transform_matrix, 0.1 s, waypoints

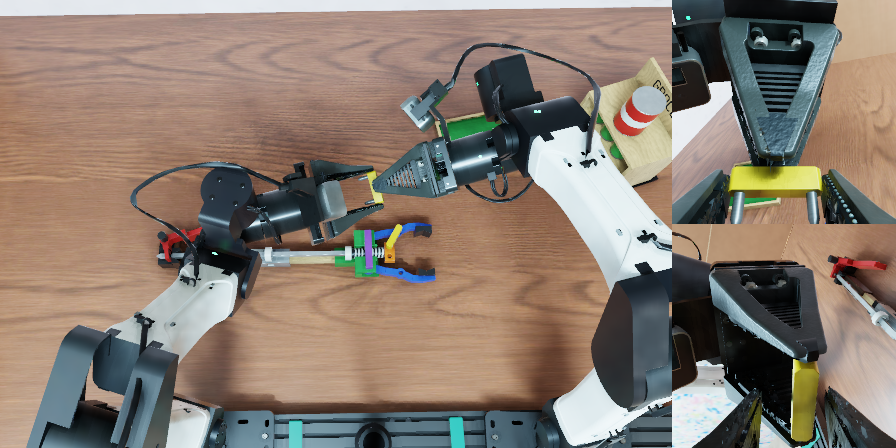R 307 -7 243, -16 94 -29, 37 -21 -90, 31. L 304 13 234, 27 -96 -5, -93 -25 -28, 41. Camera 22 31 905, 33 3 -94, 0 -100 -4
right matrix: 0.913 0.374 -0.161 0.307 0.254 -0.213 0.944 -0.007 0.319 -0.903 -0.289 0.243; gripper: 0.031
left matrix: -0.262 -0.926 0.272 0.304 -0.120 -0.249 -0.961 0.013 0.958 -0.284 -0.046 0.234; gripper: 0.041

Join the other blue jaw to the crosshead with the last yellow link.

right matrix: 0.925 0.346 -0.160 0.307 0.247 -0.225 0.943 -0.006 0.290 -0.911 -0.293 0.241; gripper: 0.032
left matrix: -0.266 -0.926 0.269 0.304 -0.115 -0.246 -0.962 0.013 0.957 -0.287 -0.040 0.234; gripper: 0.000
